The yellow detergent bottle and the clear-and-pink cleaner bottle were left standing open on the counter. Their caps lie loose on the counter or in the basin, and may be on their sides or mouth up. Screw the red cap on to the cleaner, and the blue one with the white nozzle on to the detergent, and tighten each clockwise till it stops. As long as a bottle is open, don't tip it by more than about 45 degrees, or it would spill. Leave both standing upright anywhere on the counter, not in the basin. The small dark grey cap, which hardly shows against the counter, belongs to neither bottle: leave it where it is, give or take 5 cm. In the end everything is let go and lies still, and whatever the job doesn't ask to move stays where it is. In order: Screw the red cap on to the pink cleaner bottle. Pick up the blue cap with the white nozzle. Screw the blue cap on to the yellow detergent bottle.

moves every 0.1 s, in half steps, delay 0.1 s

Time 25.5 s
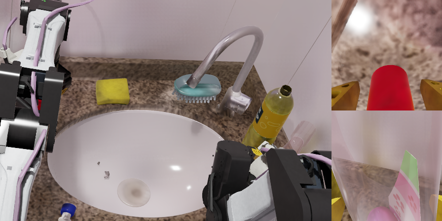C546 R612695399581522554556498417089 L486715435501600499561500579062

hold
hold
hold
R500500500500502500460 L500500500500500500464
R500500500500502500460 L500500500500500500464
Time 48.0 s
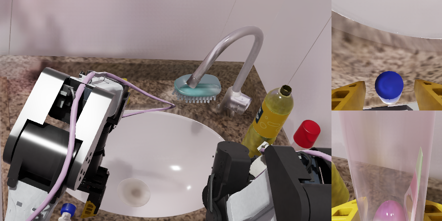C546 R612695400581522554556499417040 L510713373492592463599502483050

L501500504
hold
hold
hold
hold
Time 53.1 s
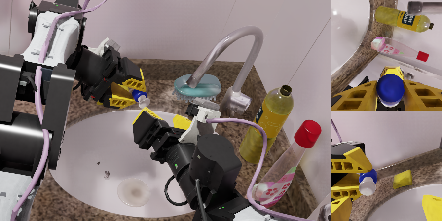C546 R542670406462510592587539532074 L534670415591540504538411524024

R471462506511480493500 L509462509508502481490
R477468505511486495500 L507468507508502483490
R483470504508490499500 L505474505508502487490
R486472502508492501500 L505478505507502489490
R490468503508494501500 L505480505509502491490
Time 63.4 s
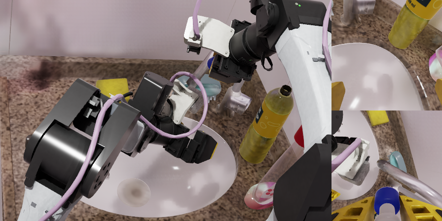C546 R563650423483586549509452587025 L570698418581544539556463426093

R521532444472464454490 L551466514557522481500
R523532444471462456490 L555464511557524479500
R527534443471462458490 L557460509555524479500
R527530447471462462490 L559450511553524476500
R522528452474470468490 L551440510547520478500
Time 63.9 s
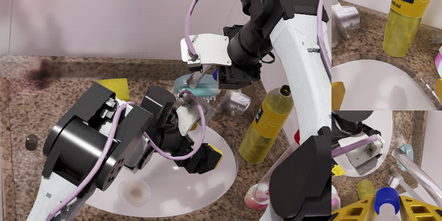C546 R566652418495592539480461590025 L577701420588529538544480413093

R520526454475474475490 L543442509541516481500
R518524456476478479490 L535450506532512484500
R515524458478482481490 L532458504526510487500
R515524460478484483490 L530466502522508489500
R515526462478486485490 L528470502520508488500
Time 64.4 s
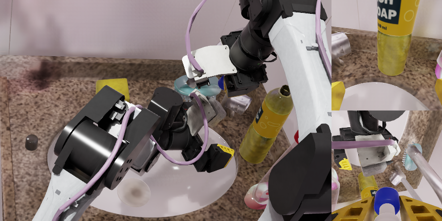C546 R569654416501594534463469588025 L584698422592518535537490407093

R515528460478486485490 L528472503520508488500
R515528460477488487490 L526472503519506490500
R513528461479492489490 L520472502517504490500
R513528461479496491490 L514470500515504492500
R511528461479498491490 L512470501513504492500
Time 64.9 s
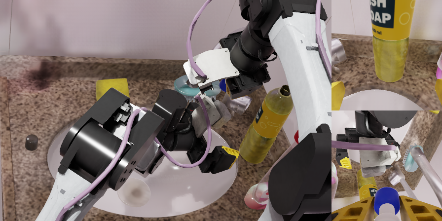C546 R570654415502595533455472585025 L587698422593515533534494406093

R511526463481500494490 L510472501513502492500
R511526463481500494490 L510472501511502491500
R511526463481500494490 L508474501511502493500
R508520467483500494490 L508478501509502493500
R505510474488500497490 L506484501507502495500
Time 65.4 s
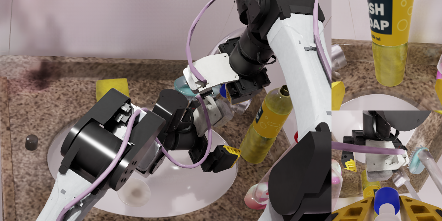C546 R571657413504596528454477586025 L587696422594512533534496406093

R504504484492500497490 L502490500
R501502492
hold
hold
hold
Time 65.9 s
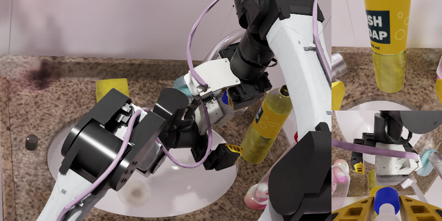C546 R571657410506597524454481587025 L588694422594509532533499405093

R498500504
R498500504
R498500504
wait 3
L527506507
L557508515
L564508518
L562512516
L550516518496496503500
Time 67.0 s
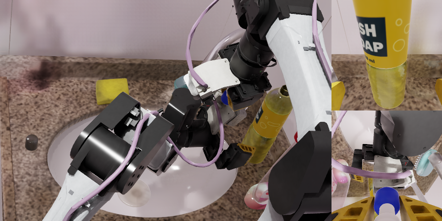C546 R571658410506597524454481587025 L596693423595508530530500405093

L541518525496494503500
L533518524496492503500
L528516518494494503500
L522514515496494503500
L521512513496494503500
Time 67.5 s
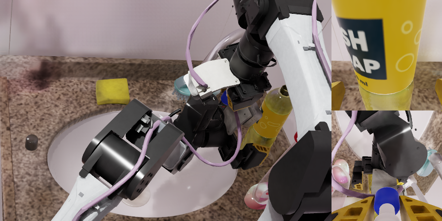C546 R571658410506597524454481587025 L604695426595508530530499405093

L519512512496494503500
L517512512498496504500
L517510512
L517510512
L511510509498496504500
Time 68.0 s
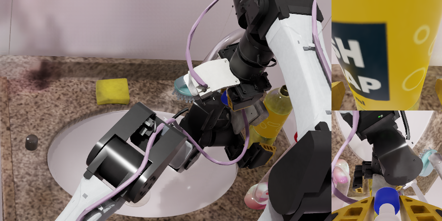C546 R571658410506597524454481587025 L608695428595509530530499405093

L507510505
L503510504
L501508504
L501506504
L501506504
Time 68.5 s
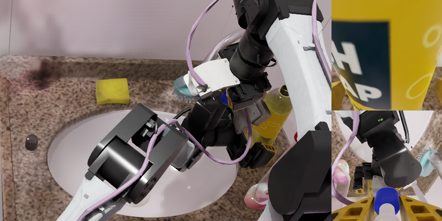C546 R571658410506597524454481587025 L609696428595510530531498405093

L501506504
L502504502
hold
hold
hold
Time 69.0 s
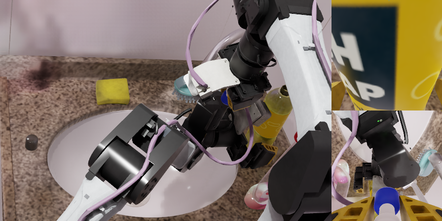C546 R571658410506597524454481587025 L609696429594511532532498405093

hold
L500500500500500498460
L500500500500500498460
L500498500500500498463
L500498500502500498481
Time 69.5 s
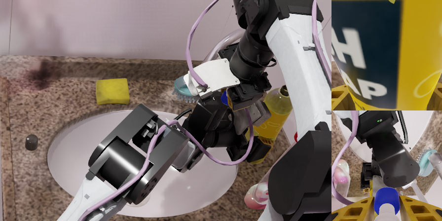C546 R571658410506597524454481587025 L609697429594511532533498405057

L500498500502500498484
L500498500502500500485
L500498500500500500486
L500498500500500500486
L496484500
L492472499
L471464492502502500490
L449458488
L426458479506506499490
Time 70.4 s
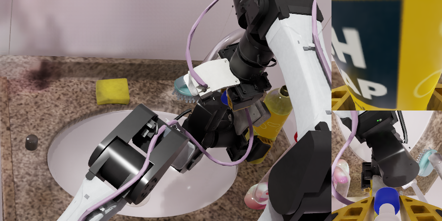C546 R571658410506597524454481587025 L608697428594511532533498405053

L408458478510510499490
L419456486512510498490
L417466486519514496490
L422474480525520495490
L433476475525522497490
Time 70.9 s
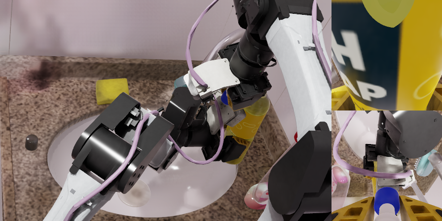C546 R571658410506597524454481587025 L594698425595511528529499404053

L438472478529524496490
L456444482540526489490
L466438482544528485490
L471442478542528485490
L480446481536522486490
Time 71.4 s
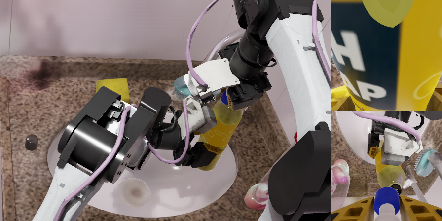C546 R571658410506597524454481587025 L582704423597513520520503402053

L482448482534520488490
L484448484534518488490
L482448486534518488490
L479450489532518490490
L477454489530516490490
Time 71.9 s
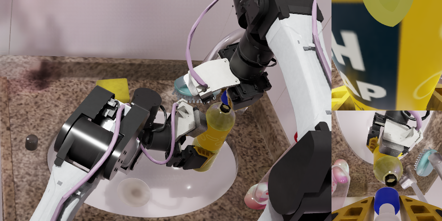C546 R571658410506597524454481587025 L579705421599509513512510401053

L477454491530516490490
L483452490529514492490
L489452491525512491490
L495450493523510491490
L497450494521508493490
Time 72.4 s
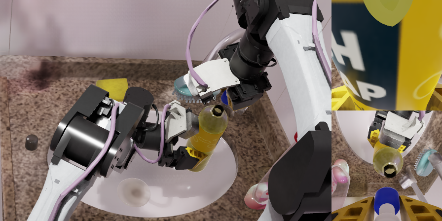C546 R571658410506597524454481587025 L576705420599508508507514401053

L497450496521506493490
L496450498521506493490
L496452498519506492490
L496456500515504494490
L498462502511502495490
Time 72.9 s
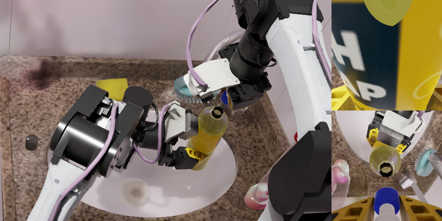C546 R571658410506597524454481587025 L576704419600505506504519402053

L500468504506500497490
L500472504
L501478504
L500488504
hold
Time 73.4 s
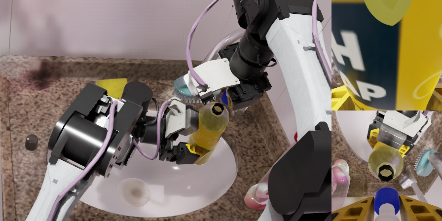C546 R571658410506597524454481587025 L576699419600503505504524403053

L500506502
L500508502
L500508502
L500508502
L500508502
L500506502
L500508502
L500506502
L500506502
R494508497502500500506 L500506502
R489516495 L500506502
R489522495 L500504500
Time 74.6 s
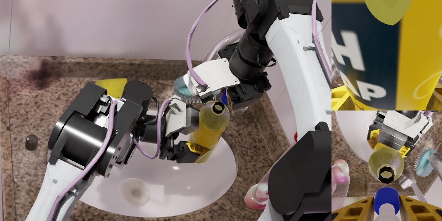C546 R571658410506597524453481586025 L576699420600503505504523403053

R495520495
R500516500506504499500
R502514502508504499500
R504516502506504501500
R503516504506504501500
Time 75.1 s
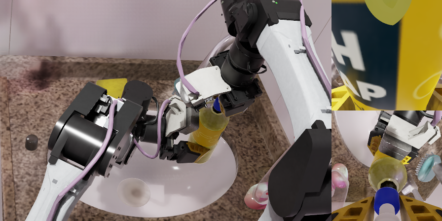C546 R569663410506597523452483586025 L576699420600503505504523403053

R505518505506504501500
R505520505
R506524503
R505524505
R506520501
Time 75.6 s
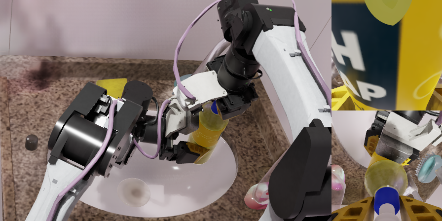C546 R569667412507597525452481586025 L576700420600504506505522403053

R506518499502540512500 L502496500
R506514497503578523500 L502492500506502499490
R505514495504608531500 L502492498506502499490
R505512495505624537500 L502492498506502499490
R505512495505632539500 L502494498
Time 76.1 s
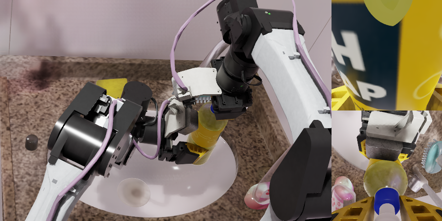C546 R569667412507596526484475596025 L575700420600504506505521402053

R506510497505636539500 L502496498
R504510497505638539500 L502496498
R504510497507640541500 L502496500
R504510497507640541500
R504510499507642541500 L500496502
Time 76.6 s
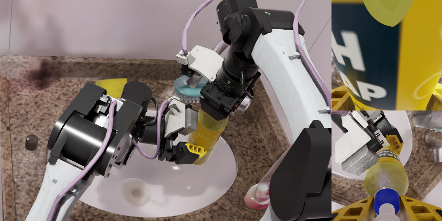C546 R569668412507596525560475576025 L575700420600504505504522403053

R504510499507642541500 L500496504
R504510499507644541500 L501496504
R504510499507644541500 L501496504
R504508500509648543500 L501496506
R502498502509632537500 L499494510502494498490
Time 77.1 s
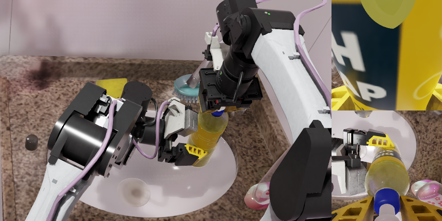C546 R569668411507597524599490511026 L576700418600504503502522402053

R502488500508612533500 L501494510502494498490
R502488500508616533500 L501494510
R502490502509626537500 L501498508
R501496506513644542500 L499504508496494501490
R501498506513650544500 L499508506494496501490
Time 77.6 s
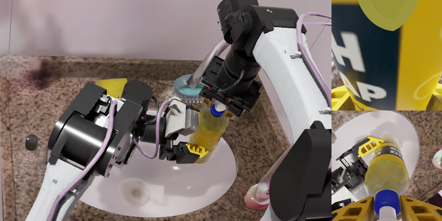C546 R569667410507597523586506449026 L576698419600502503502526403053

R501500506513652544500 L499508506492496501490
R501500506513654544500 L499508506494496503490
R503500506513658544500 L500508504494496501490
R503500504513656544500 L500510502494498501490
R506494503510618533500 L498510500
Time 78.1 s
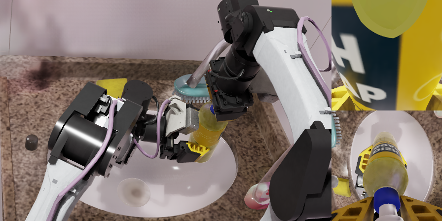C546 R568667411505597523520522404026 L576698419600502504503525403053

R506488501507582523500 L498510502
R508488499504548513500 L496510501
R508488499503530508500 L496510500
R508490499503522506500 L496510498
R508490499503518504500 L496510498
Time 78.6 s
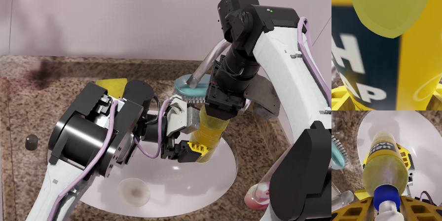C546 R568666412504597524483525405025 L576698420600502505504524403053

R508490499503516504500 L496510498
R508490499503516504500 L496510498
R508490497502514502500 L496510498
R508490497502512502500 L496510498
R506490497502508500500 L496510498
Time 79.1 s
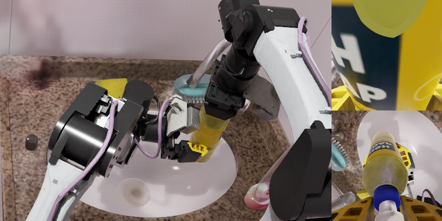C546 R568666412504597524478525406025 L576698419600502505504524403053

R508492499502506500500 L498510500
R508492499 L498510500
R506492499 L498510500
R506492499 L498510500
R506492499 L498510500
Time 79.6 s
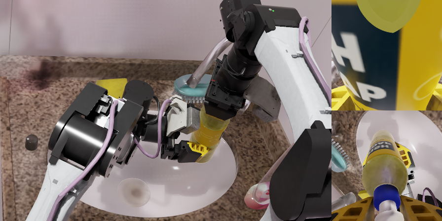C546 R568666411503597524475524406025 L576698419600502504504524403053

R506494499 L498510500
R506494501 L498510500
R506494501 L498510500
R504494500 L498510500
R504494500 L498510500
R504494500 L498510500
R504494500 L498510500
R504496500 L498510500
R504496500 L498510500
R504496500 L498510500
R504496500 L498510500
R502496500 L498510500
R502496500 L498510500
R502496500 L498508500
R502496500 L498508500
R502496500 L498508500
R502496500 L498508500
R500496500502498498525 L498508500
R500496500502498498525 L498508500
